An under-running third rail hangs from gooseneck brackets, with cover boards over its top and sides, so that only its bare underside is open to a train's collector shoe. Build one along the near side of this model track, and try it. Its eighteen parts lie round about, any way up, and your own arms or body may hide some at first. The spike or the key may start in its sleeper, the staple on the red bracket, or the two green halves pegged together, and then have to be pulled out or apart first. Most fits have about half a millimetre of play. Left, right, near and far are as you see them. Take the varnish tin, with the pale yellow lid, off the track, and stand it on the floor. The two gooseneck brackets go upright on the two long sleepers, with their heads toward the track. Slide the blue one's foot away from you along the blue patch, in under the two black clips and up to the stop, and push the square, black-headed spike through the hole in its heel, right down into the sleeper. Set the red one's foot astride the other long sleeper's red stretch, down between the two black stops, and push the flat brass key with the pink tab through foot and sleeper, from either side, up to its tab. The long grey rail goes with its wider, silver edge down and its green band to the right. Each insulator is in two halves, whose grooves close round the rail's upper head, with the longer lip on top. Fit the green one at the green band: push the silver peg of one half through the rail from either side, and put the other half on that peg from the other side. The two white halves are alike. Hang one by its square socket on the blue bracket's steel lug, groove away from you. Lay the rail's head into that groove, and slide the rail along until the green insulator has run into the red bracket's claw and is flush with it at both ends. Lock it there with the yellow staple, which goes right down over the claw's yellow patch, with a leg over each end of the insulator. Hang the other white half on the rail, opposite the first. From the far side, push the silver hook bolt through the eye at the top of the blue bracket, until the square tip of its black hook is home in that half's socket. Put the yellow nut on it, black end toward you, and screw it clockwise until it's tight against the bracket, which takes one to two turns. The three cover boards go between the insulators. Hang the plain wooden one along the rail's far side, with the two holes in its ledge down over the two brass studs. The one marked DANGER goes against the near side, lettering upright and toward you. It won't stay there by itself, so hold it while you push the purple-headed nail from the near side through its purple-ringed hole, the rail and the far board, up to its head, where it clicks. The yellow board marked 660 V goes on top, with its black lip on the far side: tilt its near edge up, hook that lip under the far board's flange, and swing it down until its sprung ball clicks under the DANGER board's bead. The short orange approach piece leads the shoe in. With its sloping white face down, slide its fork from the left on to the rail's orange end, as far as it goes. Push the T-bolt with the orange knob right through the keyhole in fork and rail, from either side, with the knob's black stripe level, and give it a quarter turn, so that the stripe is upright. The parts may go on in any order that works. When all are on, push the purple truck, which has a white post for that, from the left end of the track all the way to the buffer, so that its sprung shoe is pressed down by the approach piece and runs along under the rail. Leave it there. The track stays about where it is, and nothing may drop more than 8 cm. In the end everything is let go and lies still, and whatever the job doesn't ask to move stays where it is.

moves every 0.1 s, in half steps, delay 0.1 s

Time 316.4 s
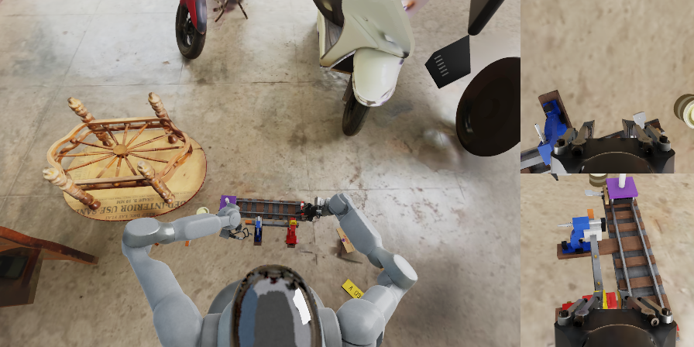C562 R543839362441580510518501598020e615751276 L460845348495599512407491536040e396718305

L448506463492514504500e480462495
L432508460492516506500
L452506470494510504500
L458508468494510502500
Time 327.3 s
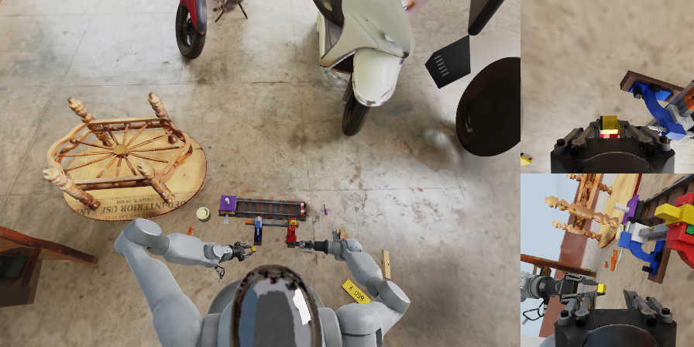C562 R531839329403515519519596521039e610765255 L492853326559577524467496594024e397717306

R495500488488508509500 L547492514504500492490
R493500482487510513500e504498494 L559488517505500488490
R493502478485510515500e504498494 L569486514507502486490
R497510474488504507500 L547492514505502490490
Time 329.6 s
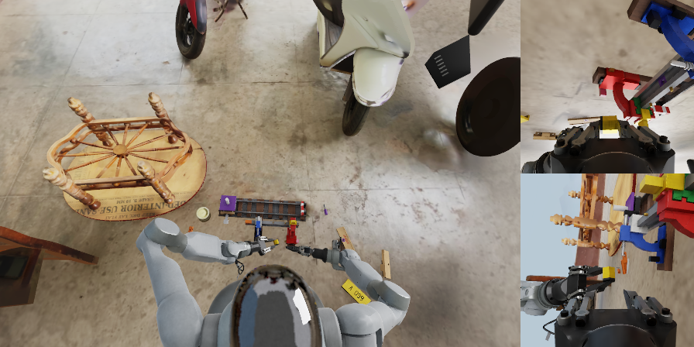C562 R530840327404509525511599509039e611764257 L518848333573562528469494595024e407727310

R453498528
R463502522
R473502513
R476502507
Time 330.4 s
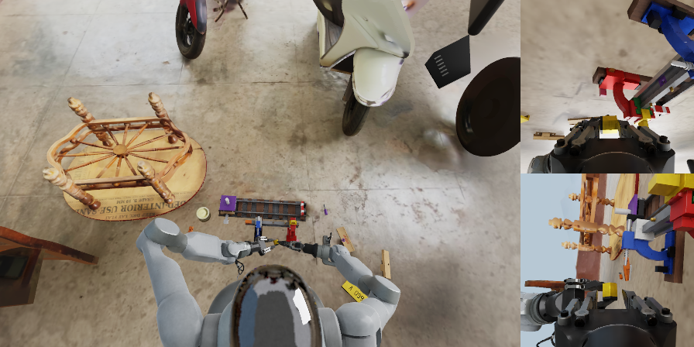C562 R518839333404507526509599509035e606766261 L518848332573562528469494595024e407727310

R488504499
R488500503
R490500503
R494500502498500500465
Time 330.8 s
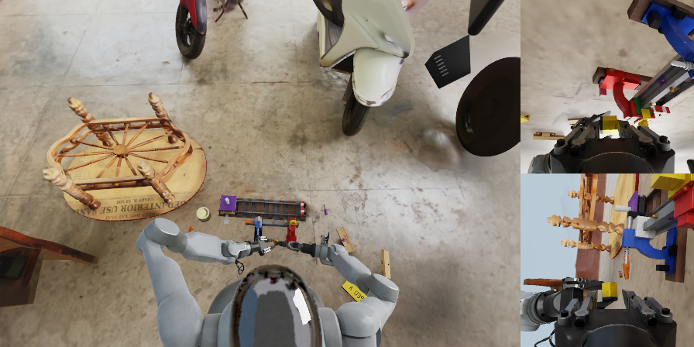C562 R517840332403507525510599509035e606766262 L518848332573562528469494595024e407727310

R496500502500500500465
R498498500500500500476
R498500500500500500479
R498500500500500500479
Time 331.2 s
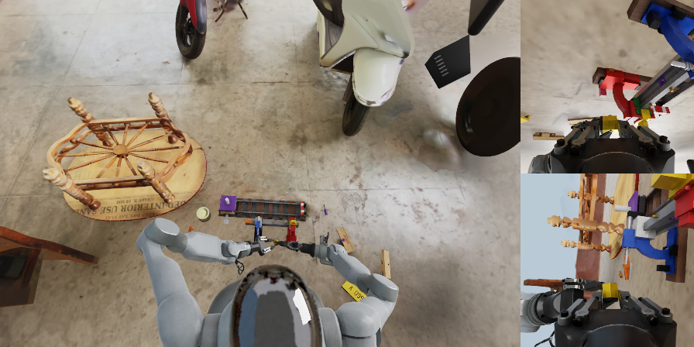C562 R516840333403507525510599509022e606766262 L518848333573562528469494595024e407727310

R500500500500500500479
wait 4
L500500500500500500514
L500500500500500500511
L500500500500500500509
hold
hold
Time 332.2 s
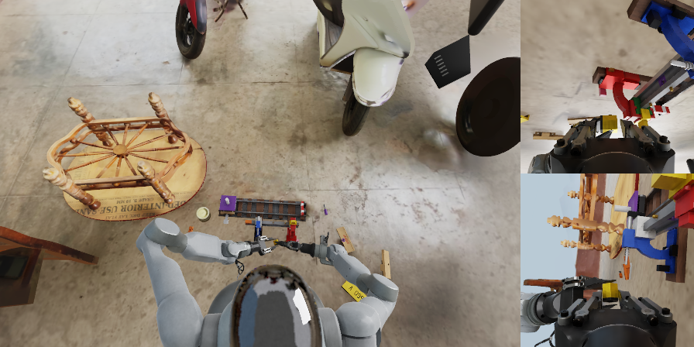C562 R516840333403507525510599509022e606766262 L518848333573562528469494595033e407727310

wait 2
L486488495
L469476490
L459472488
L461472486
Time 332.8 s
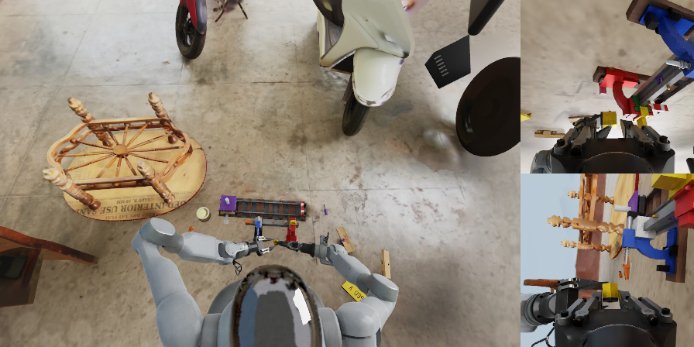C562 R516840333403507525510599509022e606766262 L514844331573562528469494595033e403724308

L478484491
L492496496
hold
hold
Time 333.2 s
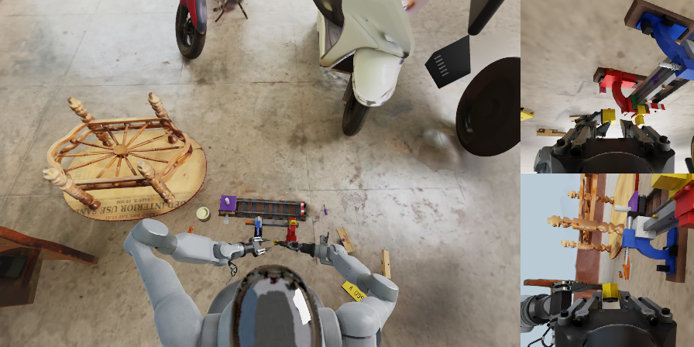C562 R516840333403507525510599509022e607766262 L511842330573562528469494595033e400722307

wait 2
R513498489511500489490 L494498508490488495507
R529496476523498477490 L493496518477478487507
R540490470529496472490 L491496522475474485505
R543486474529496474490 L489498525477474485500
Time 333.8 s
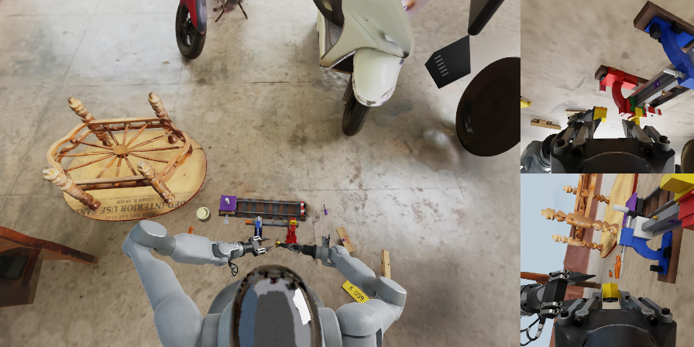C562 R520841329405517526523595522022e614761258 L510842332574561529458508590040e398723305

R539488472527496475490 L489498521475474485500
R537490472527496473490 L489500523475472485500
R537488472529496474490 L491496524475472485500
R537486472529496474490 L489498521475474485500
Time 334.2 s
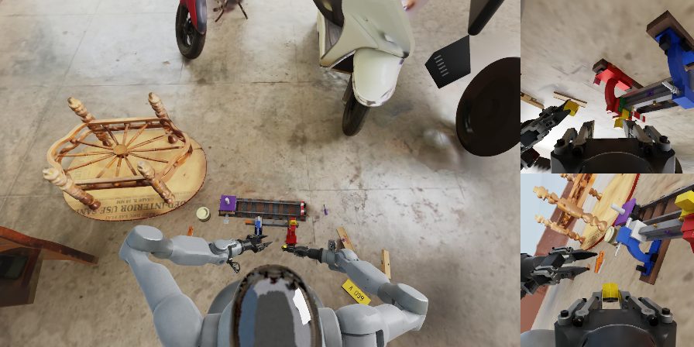C562 R527840323409530528540582541022e624752251 L509841335575558532443530577040e395725301

R537490472527496475490 L489498521475474485500
R535488472527496475490 L489498521475472487500e483520473
R535490472527498473490 L489498519475472487500e483518473
R532490470527496473490 L491496519475472485500
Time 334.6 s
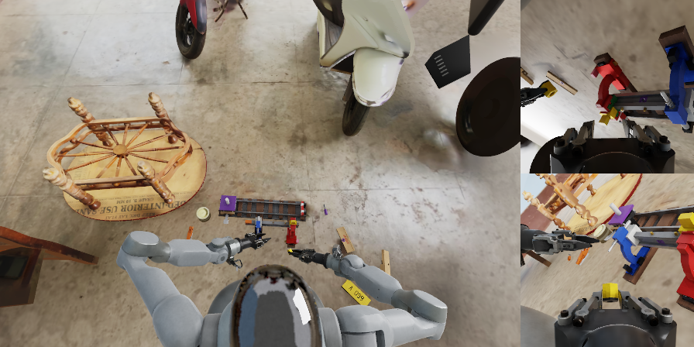C562 R534839318416541534554562557022e632742245 L508840339574557537434549557040e392728297

R532490468527496475490 L491496517477472485500
R532490468527496475490e522454469 L491496517477472485500
R532492466527496475490 L491496515475474485500
R533488474527498475490 L491496517475474487500
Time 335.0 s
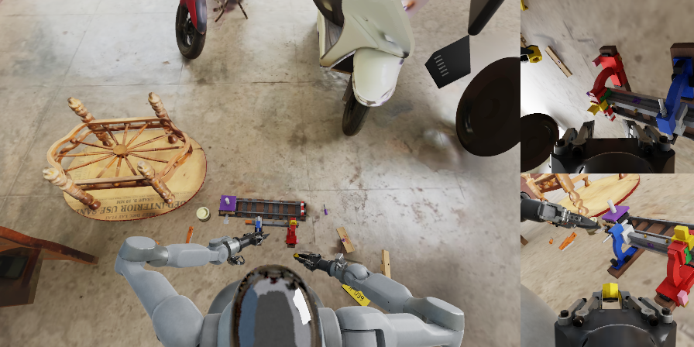C562 R539839312423549540561541568022e637733240 L507839341572556541431563536040e390731294

R535488474527496475490 L491496519475472487500
R534490468527496475490 L491496515475472487500
R536494466525496473490 L489496515475472487500
R534494462525496475490 L489496517475472487500
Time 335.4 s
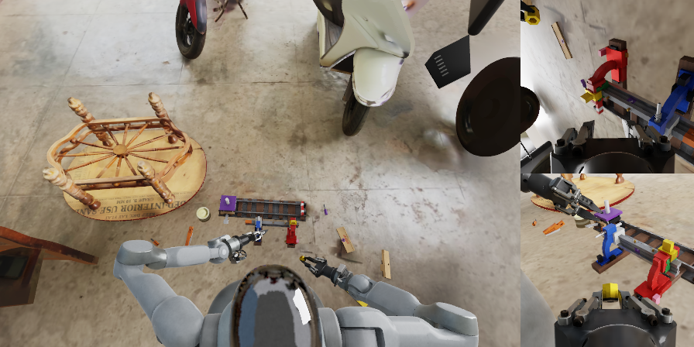C562 R547839307433555551565509575022e640725237 L505838345568558545433574506040e388732290

R519494477513498487490 L491496517475472487500
R505500486 L489496515475472489500
L489496515475472489500
L489494515475472489500e493512480
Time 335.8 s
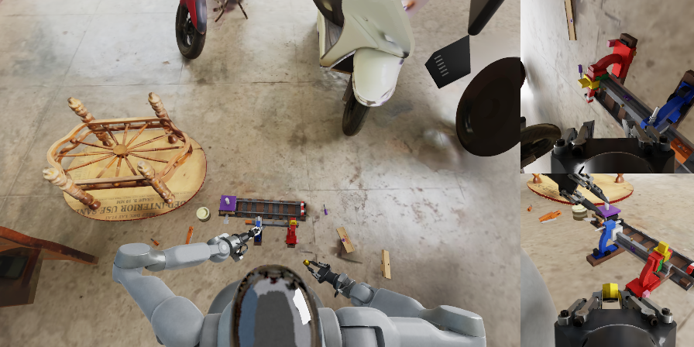C562 R550839304436555554565501576022e641722236 L503837348564561548442578478040e387734288

L487494517475472489500e493514480
L487494517475470489500
L487494517476470491500
L489494515476472491500
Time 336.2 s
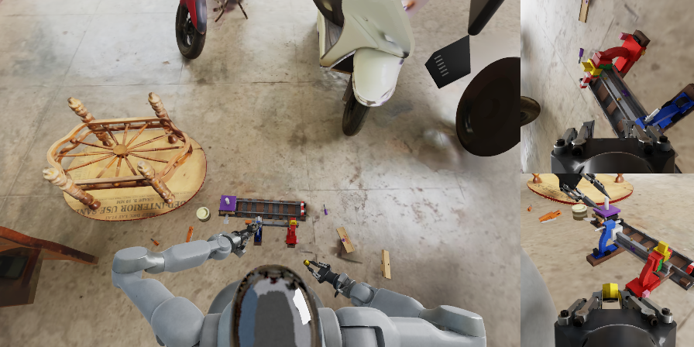C562 R550838304436555554565501576022e641721236 L501836352557566549455575452040e386736285

L487492515476472491500
L483494515476470493500
L483494515476470493500
L485494513476472493500
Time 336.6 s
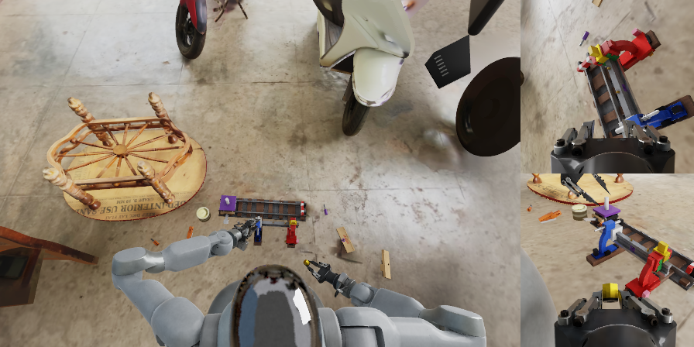C562 R550838304436555554565501576022e641721236 L498834355551572548471566431040e386736285

L485492513474472495500
L487492513474472495500
L487490515476472495500e508512500
L483492515474470497500e510512503
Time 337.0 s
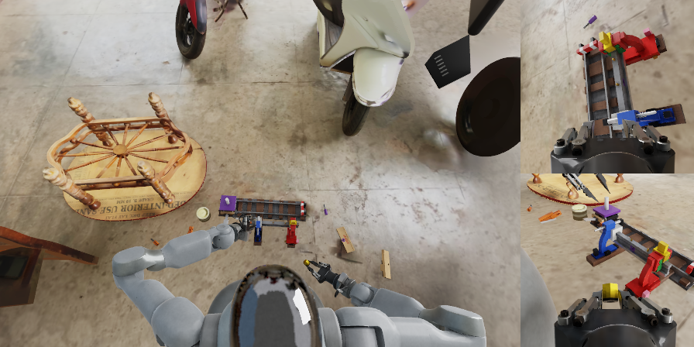C562 R550838304436555554565501576022e641721236 L494833358543579543489552415040e387737285

L483494513474470499500
L485492513474472499500
L485492515476470499500
L485494517476470499500
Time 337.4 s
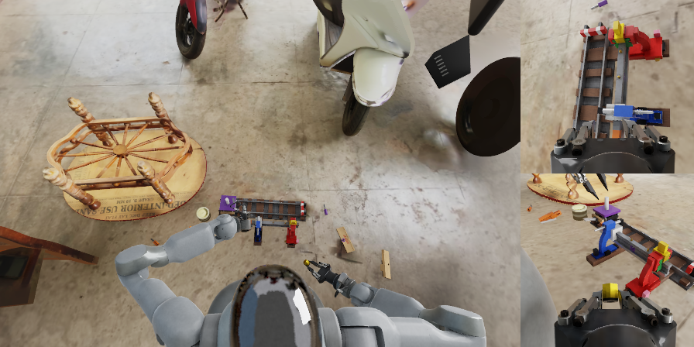C562 R550838304436555554565501576022e641721236 L491832360536587535510533406040e390734290

L485498515478470501500
L477502515478470505500
L481504513480470505500e544414570
L485504515480468505500e545432556
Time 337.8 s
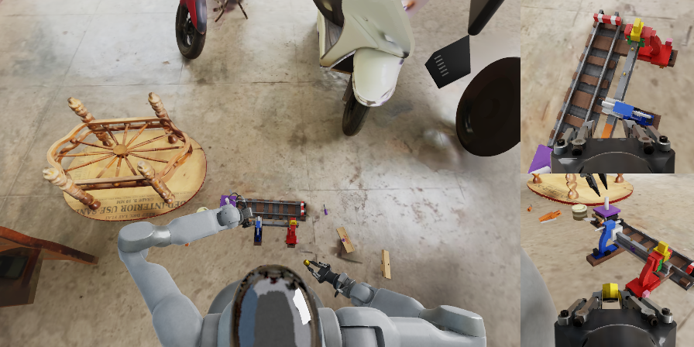C562 R550838304436555554565501576022e641721236 L489832363529592526532516407040e396718305

L489504515482468505500
L491506517484466503500
L495508514484466503500
L497506516484464503500e550466535
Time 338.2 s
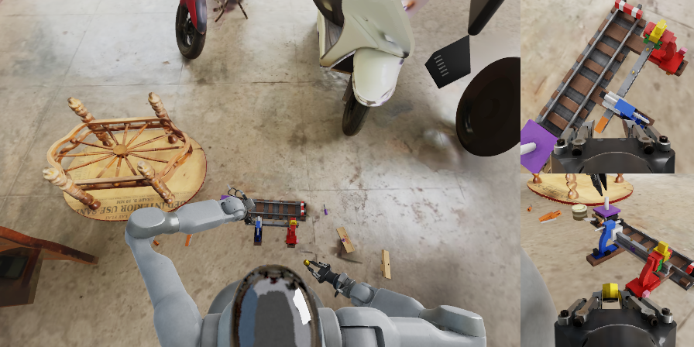C562 R550838304436555554565501576022e641721236 L488833365522596519554504416040e405709313

L501506516486464505500e550472531
L499508518488464505500
L505510514488464505500
L509512514488462503500e545496520
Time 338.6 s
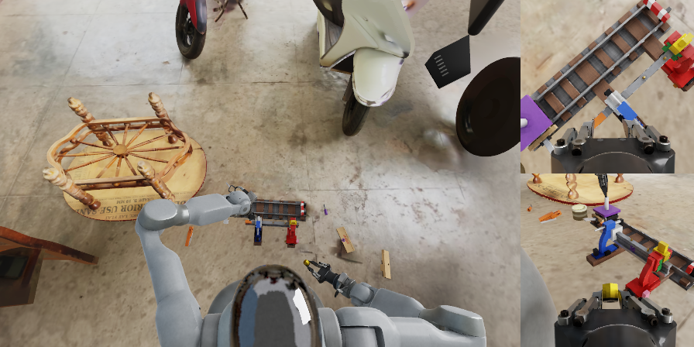C562 R550838304436555554565501576022e641721236 L488835367515598514575498434040e414706319

L513512511488464505500e549496521
L507512516490464507500
L513512515492462506500
L517514511492462504500e551506515
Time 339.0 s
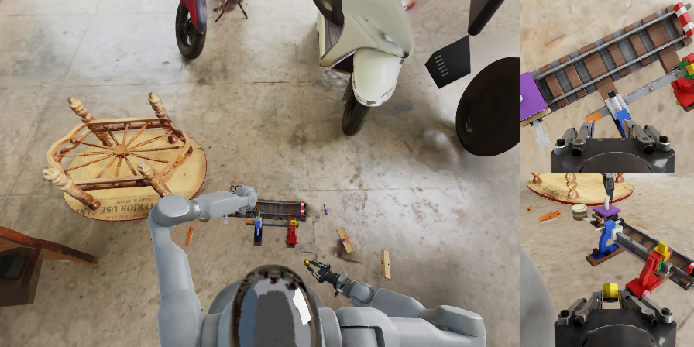C562 R550838304436555554565501576022e641721236 L490838369508599509590497457040e423707322

L521514511492466504500e551504513
L511512515496470506500
L511510511496476504500
L512508505496480504500
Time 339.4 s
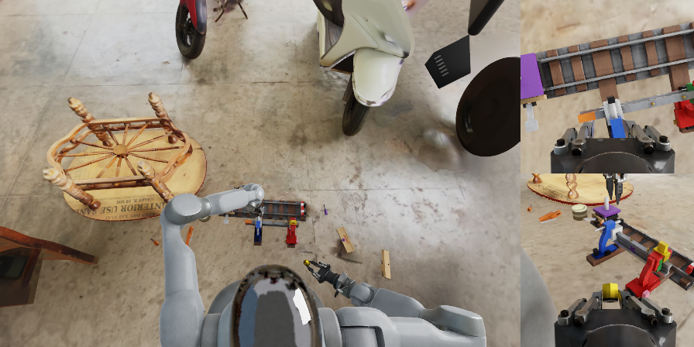C562 R550838304436555554565501576022e641721236 L493840370503600506598498478040e431710324

L512508507498482504500
L512508505498482502500e506542494
L512508505496482502500e499552490
L512508503496484500500
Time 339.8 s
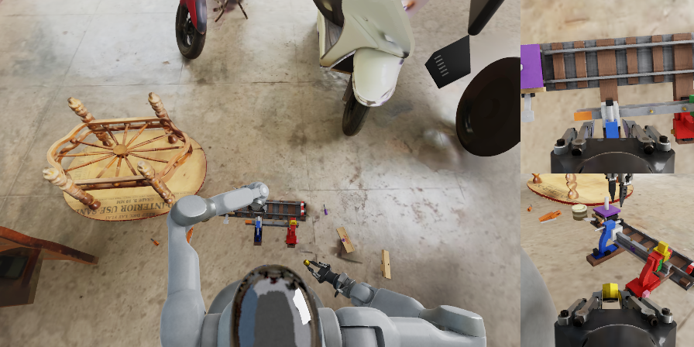C562 R550838304436555554565501576022e641721236 L495842371500600504600501491040e434714324

L506504504500492500500
hold
hold
hold
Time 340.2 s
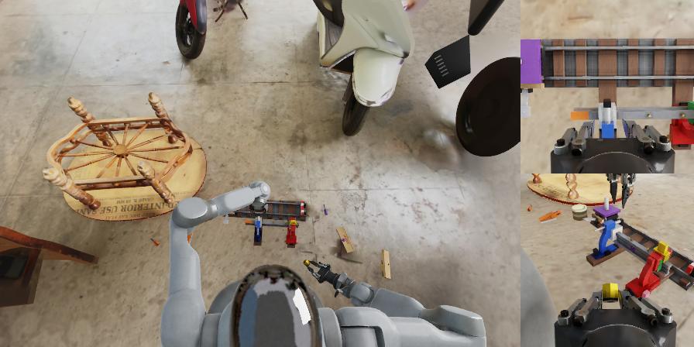C562 R550838304436555554565501576022e641721236 L496842372500600504600501494040e435718323

hold
L499524510498500500490
L499544518496500500490
L497548518498498500492e523554487
